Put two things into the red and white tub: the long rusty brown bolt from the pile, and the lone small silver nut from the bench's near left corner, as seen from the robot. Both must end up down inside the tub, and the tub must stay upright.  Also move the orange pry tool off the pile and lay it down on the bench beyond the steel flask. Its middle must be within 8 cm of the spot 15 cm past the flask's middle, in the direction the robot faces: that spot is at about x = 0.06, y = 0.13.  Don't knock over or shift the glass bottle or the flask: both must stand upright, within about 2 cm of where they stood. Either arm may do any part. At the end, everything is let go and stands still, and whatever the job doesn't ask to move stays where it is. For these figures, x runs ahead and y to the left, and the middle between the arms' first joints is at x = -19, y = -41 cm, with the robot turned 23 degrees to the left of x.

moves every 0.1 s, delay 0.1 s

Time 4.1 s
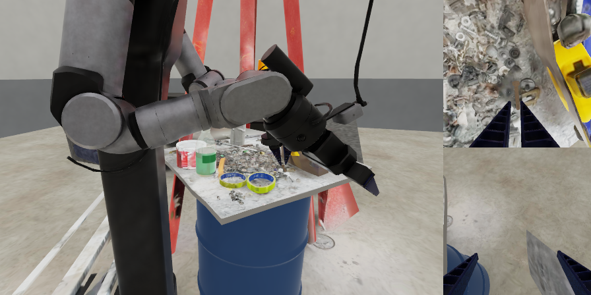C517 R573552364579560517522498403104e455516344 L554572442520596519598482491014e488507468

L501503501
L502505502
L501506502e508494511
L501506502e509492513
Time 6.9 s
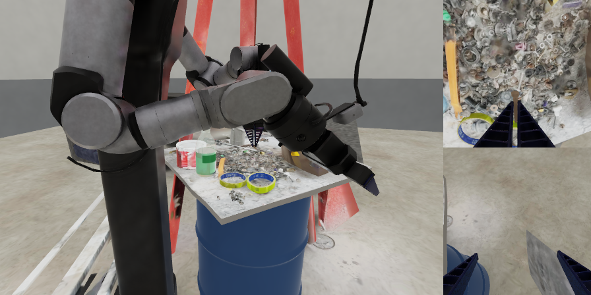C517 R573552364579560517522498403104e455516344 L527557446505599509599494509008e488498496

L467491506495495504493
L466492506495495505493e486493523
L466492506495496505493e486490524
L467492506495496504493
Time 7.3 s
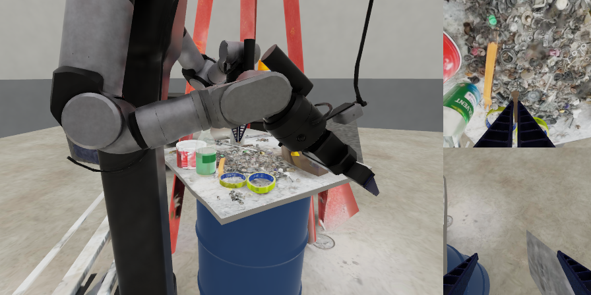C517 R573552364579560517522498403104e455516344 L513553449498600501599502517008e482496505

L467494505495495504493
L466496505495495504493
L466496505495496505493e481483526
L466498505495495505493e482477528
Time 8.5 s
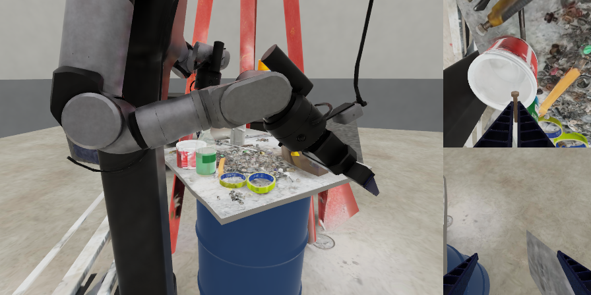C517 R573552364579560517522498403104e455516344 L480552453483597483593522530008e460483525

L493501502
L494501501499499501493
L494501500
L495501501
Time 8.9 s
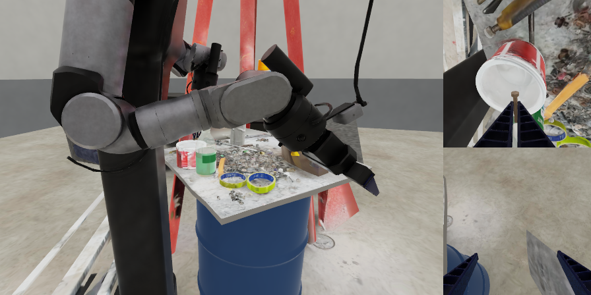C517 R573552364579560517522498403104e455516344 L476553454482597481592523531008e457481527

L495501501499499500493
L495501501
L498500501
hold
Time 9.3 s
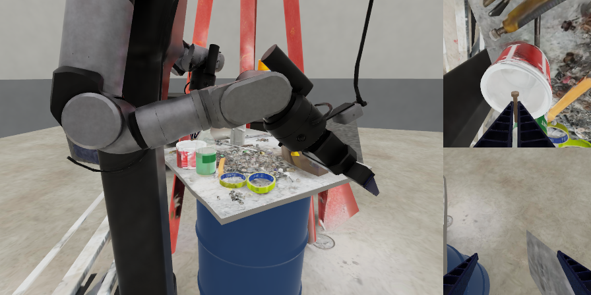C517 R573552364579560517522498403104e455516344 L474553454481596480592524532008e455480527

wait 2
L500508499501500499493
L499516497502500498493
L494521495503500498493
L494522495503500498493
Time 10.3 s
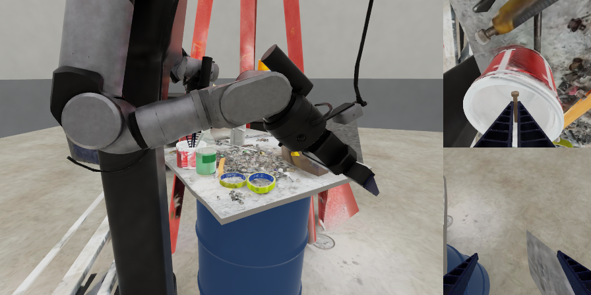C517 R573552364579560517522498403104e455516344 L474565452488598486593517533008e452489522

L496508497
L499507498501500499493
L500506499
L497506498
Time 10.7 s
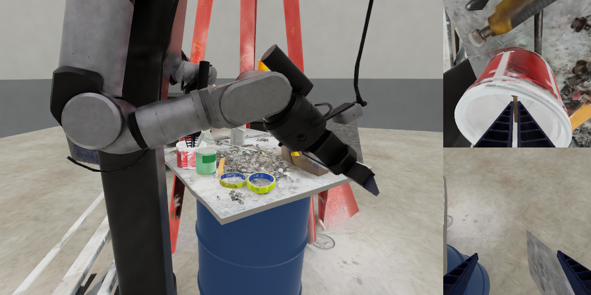C517 R573552364579560517522498403104e455516344 L473568451489599488593514534008e451492520

L498506498501500500493e494507494
L498505498501500500514e495506495
L499503499500500500507
hold
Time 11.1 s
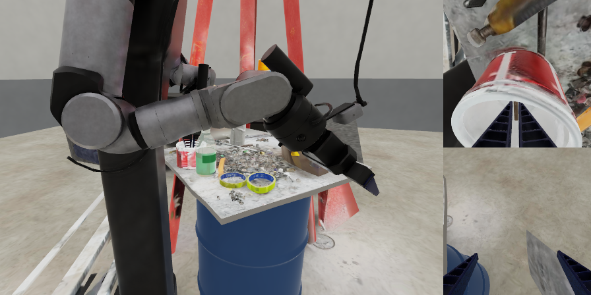C517 R573552364579560517522498403104e455516344 L473570451489599488593514534013e449493519

hold
hold
hold
hold
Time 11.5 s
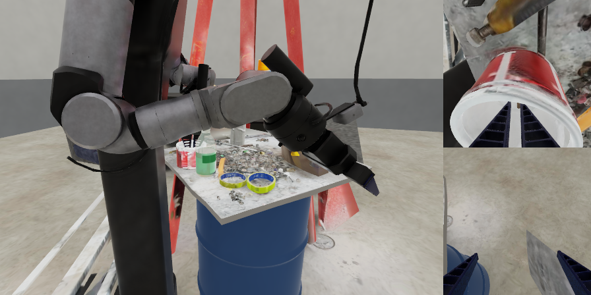C517 R573552364579560517522498403104e455516344 L472570450490599488593514534015e449492520

hold
L501486503498500502500
L502472506496500504500
L509459513494500504500
L509451517492500506500
L508468526497498502500
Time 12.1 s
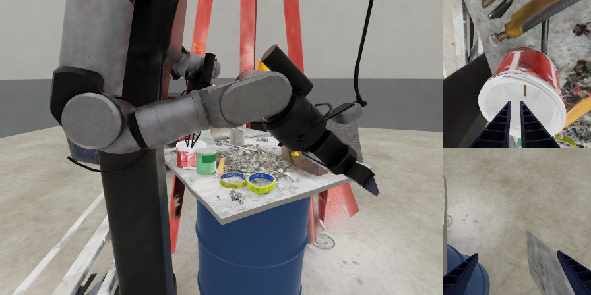C517 R573552364579560517522498403104e455516344 L471557454480596481591525532015e451483526

L505488534503496499500e484464515
L495495535503496501500e481465512
L498497522502497500500
L497501523503496499505
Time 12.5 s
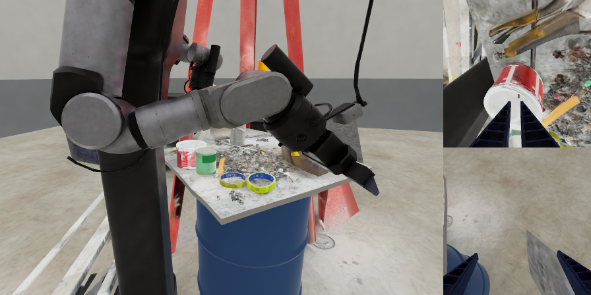C517 R573552364579560517522498403104e455516344 L472551467480596481590526536015e447466533

L496503529503496497505
L494505536504496497500
L496503523503497498500
L495506523505496497500
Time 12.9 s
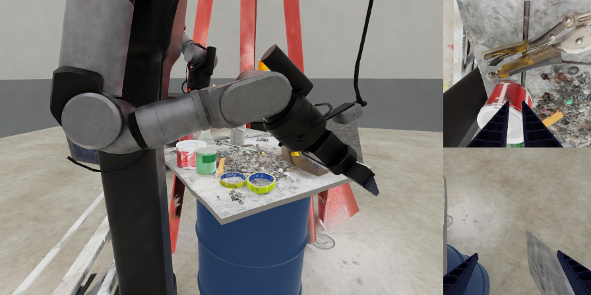C517 R573552364579560517522498403104e455516344 L471553478485598484589520542019e443450535

L495509529506496494500
L492509532506496494500
L493506522504497497500e497483498
L493506517504498499500e490496499
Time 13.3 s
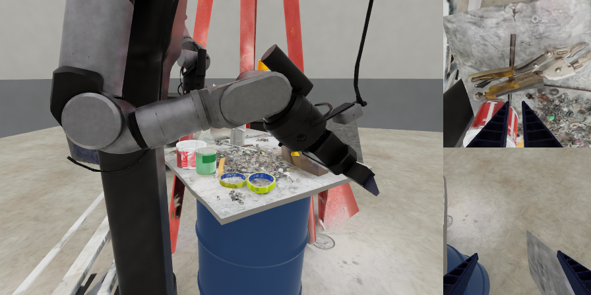C517 R573552364579560517522498403104e455516344 L469556489494599491587509548019e444438534

L497506518504497497500
L497505516503497498500
L496504513502498499500
L499503510502498498500e486503498
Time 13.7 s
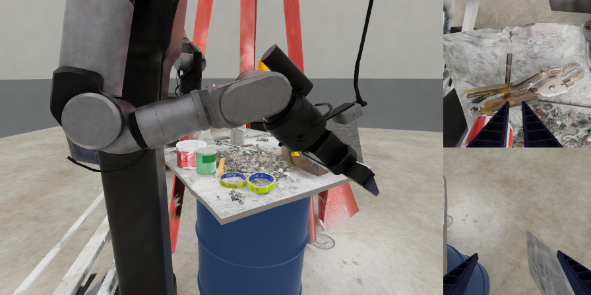C517 R573552364579560517522498403104e455516344 L468558496497600496586505551019e441437534

L499503509e486504498
L500502507501499499500
L500502506
L500502506501499499500
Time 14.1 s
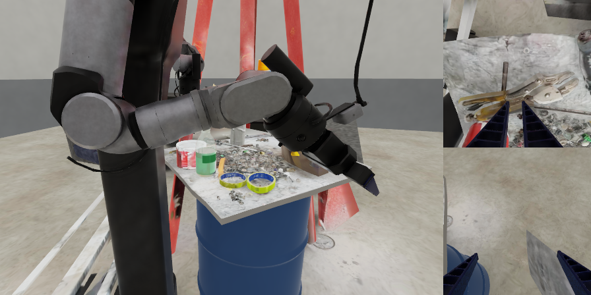C517 R573552364579560517522498403104e455516344 L467559500498600498585502552019e437437533

L500501506502499498500
L500501505
L499501502
hold
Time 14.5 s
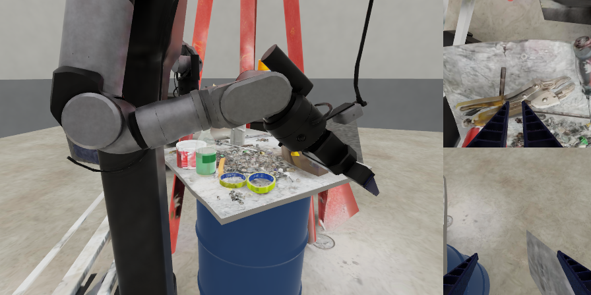C517 R573552364579560517522498403104e455516344 L467560502500600500585500552019e434438533

hold
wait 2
L500501502500495500500
L500503504500490500500
L499505507500486500500
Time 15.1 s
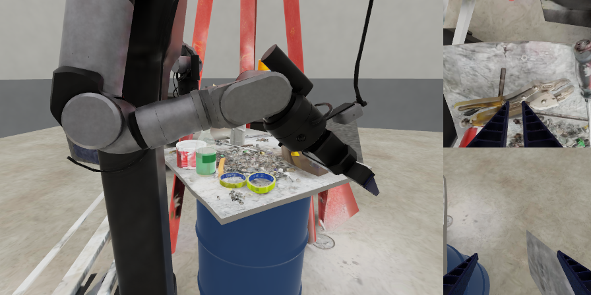C517 R573552364579560517522498403104e455516344 L466560502500600500582500557019e433438532

L498506508500484500500
L498506509500483500500
L498506509500483500500
L498506509501483500500e481513494
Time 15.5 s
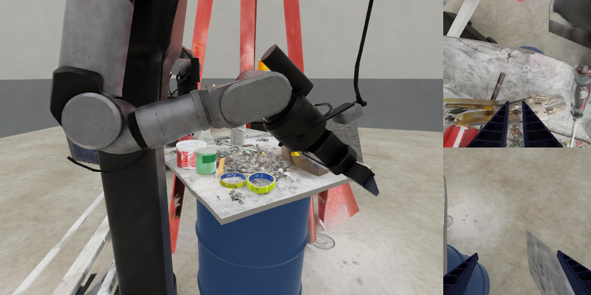C517 R573552364579560517522498403104e455516344 L466563506500600499567500575019e428441531

L498506508501483500500e480514494
L499506508500482500500
L499506509500483500500
L500503506500491500500
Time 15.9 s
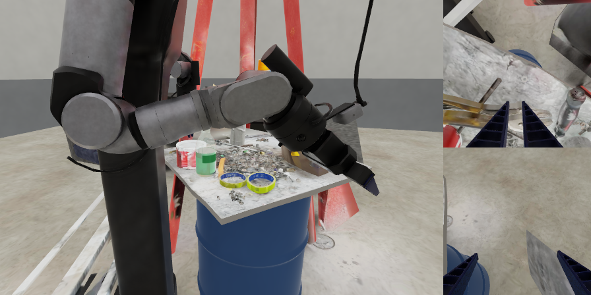C517 R573552364579560517522498403104e455516344 L464565509500600500545500589019e421446529

L500503504500492500500
L500503505500489500500
L499503505500489500500
L500503506500490500500e489510494
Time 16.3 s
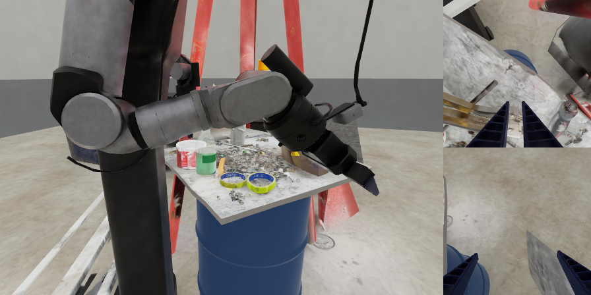C517 R573552364579560517522498403104e455516344 L464567511500600500531500595019e418448527

L500503506500490500500e489510494
L501503506501490500500
L501503504501492500500
L501501501500497499500
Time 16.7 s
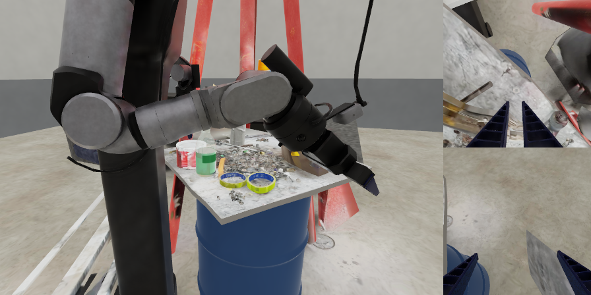C517 R573552364579560517522498403104e455516344 L463568513500600500518500598019e415451525

hold
hold
hold
hold
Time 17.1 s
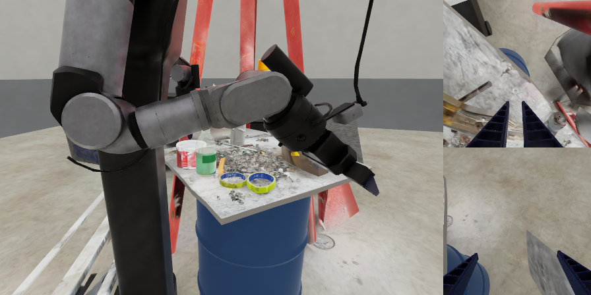C517 R573552364579560517522498403104e455516344 L463568513500600500516500599019e414452525

L501506500500502500500
L501511500500503500500
L501512500500503500500
L500509500
L500507500
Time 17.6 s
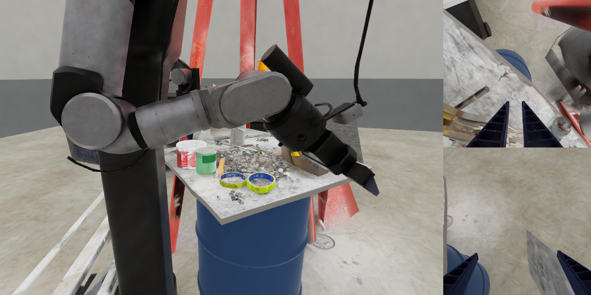C517 R573552364579560517522498403104e455516344 L463572513500600500520500598019e415455525

L501507499
L501506499
L500506500
L500506501
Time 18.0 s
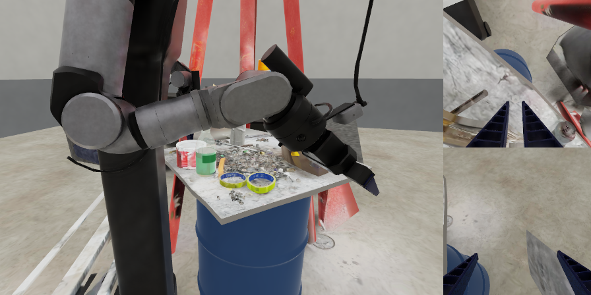C517 R573552364579560517522498403104e455516344 L464575513500600500520500598019e415458525

L500505500
L500502500500501500481
L500501500500501500481
L501500500500500500492
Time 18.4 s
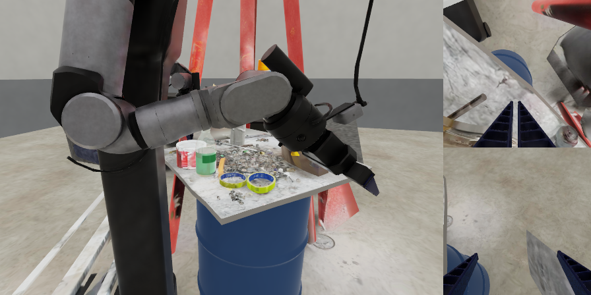C517 R573552364579560517522498403104e455516344 L463576513500600500520500598009e415458525

L501500500500500500492
L500500500500500500492
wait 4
L500489500
L500479500
L502472494499503500492
L502469488498506500492
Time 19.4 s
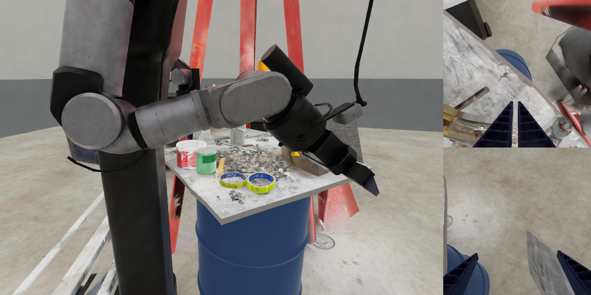C517 R573552364579560517522498403104e455516344 L464570513500600500521500598009e415454526

L504473480498510501492
L505479474497514501492e505491503
L506484469495516501492e507497504
L506486468495516501492
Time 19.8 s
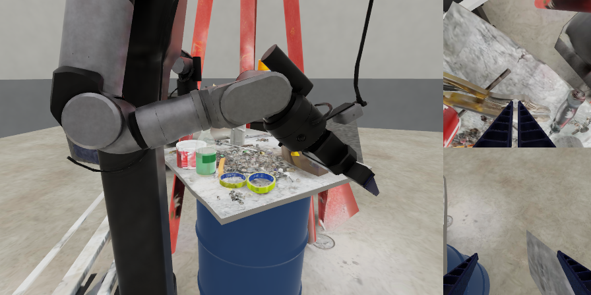C517 R573552364579560517522498403104e455516344 L465560504498600496536505593009e418446528

L505492481497510500492
L504492479496510501492
L505489471495514502492
L507488467494516502492
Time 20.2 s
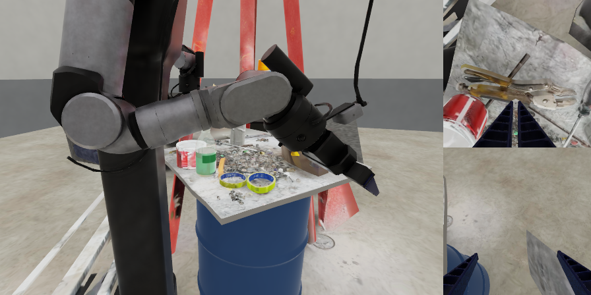C517 R573552364579560517522498403104e455516344 L467556493495599490552511585009e425446530

L506489467493516503492
L506490468493517503492
L507492468493517503492e524522505
L508495467494516502492
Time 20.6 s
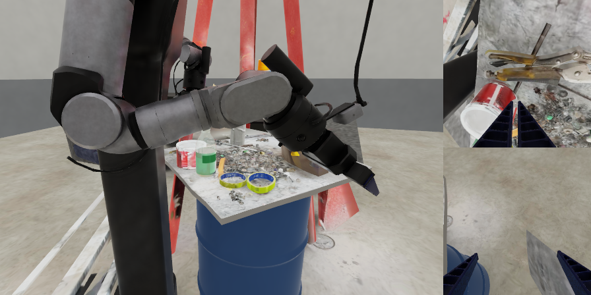C517 R573552364579560517522498403104e455516344 L469552480486597482570522568009e437449534

L510497465494516501492
L508499466495516500492
L508502472497513498492
L505502477498510498492
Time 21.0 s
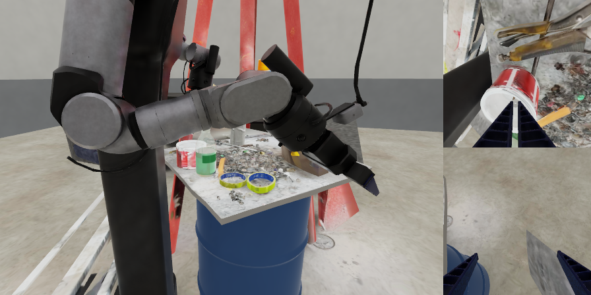C517 R573552364579560517522498403104e455516344 L472551467480596479582528549009e444466533

L502500486499506499492
L503501489499505499492
L503503489499505498492
L503503489499505498492
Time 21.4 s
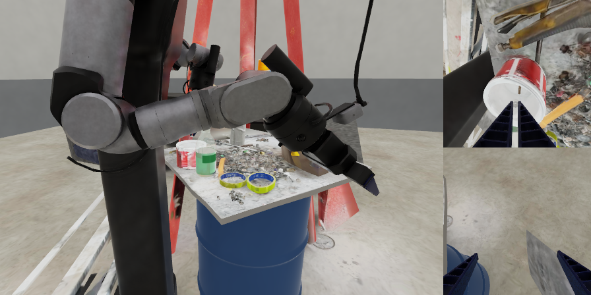C517 R573552364579560517522498403104e455516344 L473552461480596480587527541009e448475530

L501502491499504499492
L502501492499503499492
L502501494499503499492
L502501494499503499492
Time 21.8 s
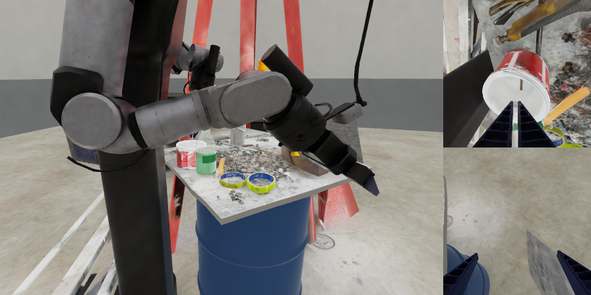C517 R573552364579560517522498403104e455516344 L473553457481596479590526536009e450479528

L501502494500503499492
L501502494500503499492
L501500496
hold
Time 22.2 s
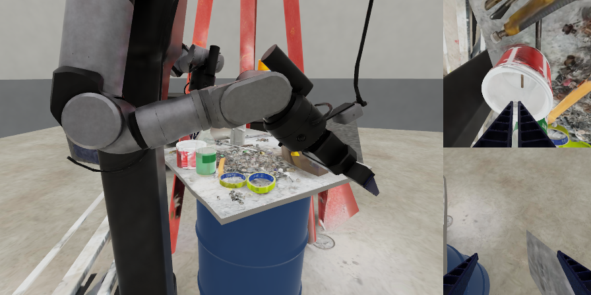C517 R573552364579560517522498403104e455516344 L474554455481596480591525532009e452482527

hold
hold
L499508498501500498492
L498516497502500497492
L493521496503500498492
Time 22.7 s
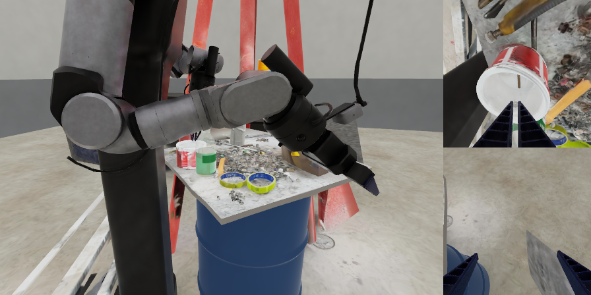C517 R573552364579560517522498403104e455516344 L475556455484597481592522532009e451483526

L494522496503500498492
L493519496502500499492
L495515497502500499492
L496512497
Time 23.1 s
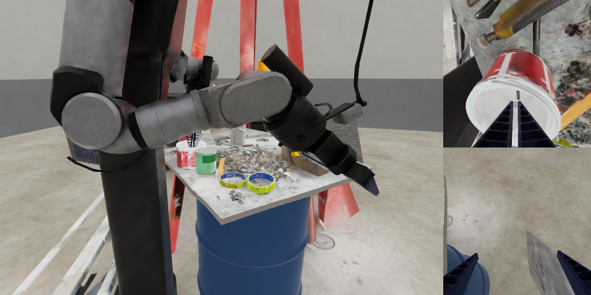C517 R573552364579560517522498403104e455516344 L473564453487598485593517533009e449489522

L496510498501500499492
L498509499
L497507498501499500492
L498506499e494507494
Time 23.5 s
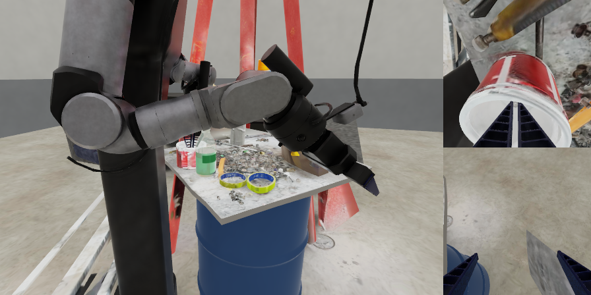C517 R573552364579560517522498403104e455516344 L472568453489599487593515533009e447491521

L497506498501500500492
L499506500
L498504500500500499514
L499503499500500499509
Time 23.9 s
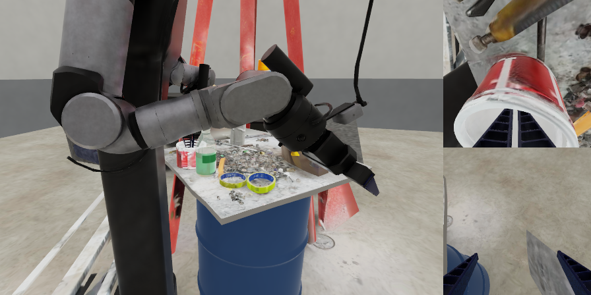C517 R573552364579560517522498403104e455516344 L472570452489599488593514534010e446493519

L498502499500500500505
hold
hold
hold
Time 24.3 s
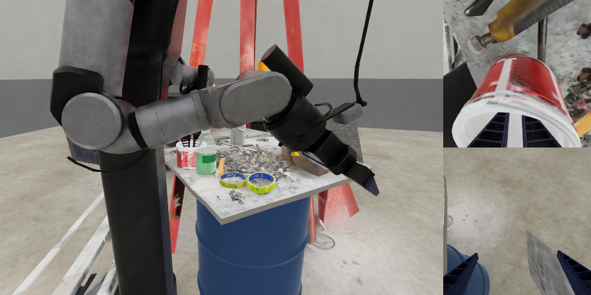C517 R573552364579560517522498403104e455516344 L472571452490599488593513534017e445493519

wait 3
L501487502498500502500
L503474504497500504500
L512461507496500504500
L515452507494500504500
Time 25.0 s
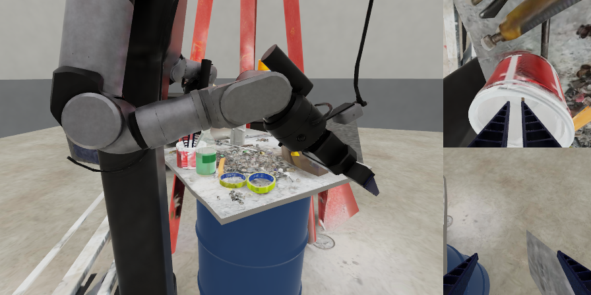C517 R573552364579560517522498403104e455516344 L471564453484597484592520533017e448490521

L528467508498506499512
L537484507503511494512
L528493503503508495506
L526499500503509495500
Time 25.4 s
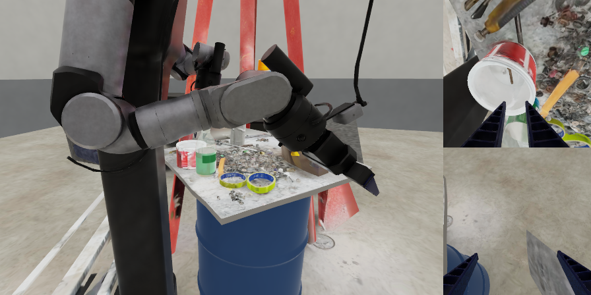C517 R573552364579560517522498403104e455516344 L481552455484597484595520524028e458485524

L531504500504512494500
L526503500503509495500e528496495
L521510497504508495500e526498493
L522516495505510494500
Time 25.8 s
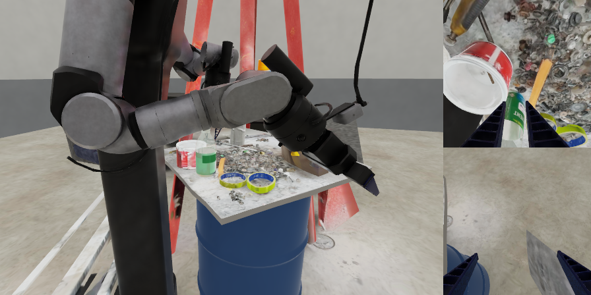C517 R573552364579560517522498403104e455516344 L492554455489599491599512511028e468487521

L517515493503509496500
L512514496503507497500
L509513496502506497500e513500494
L507510496502505498500e513497496
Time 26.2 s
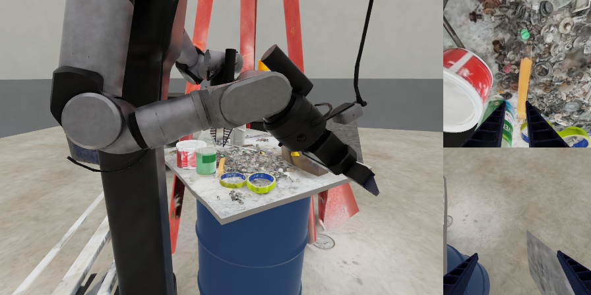C517 R573552364579560517522498403104e455516344 L498560452495600496600505500028e474489516

L507508498502503498500
L506506497501503498500
L504505498
L504504498501502499500
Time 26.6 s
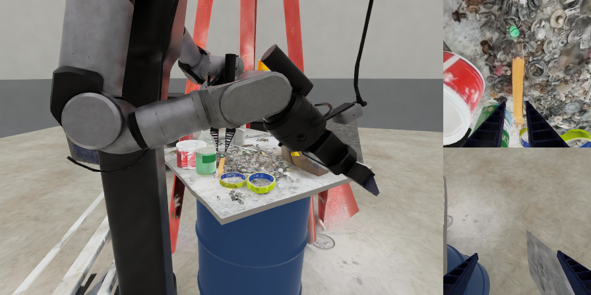C517 R573552364579560517522498403104e455516344 L500564451497600498600503495028e478489515

L504504498e509497498
L504504498501502499500e509496498
L505504500501503498500
L503503499
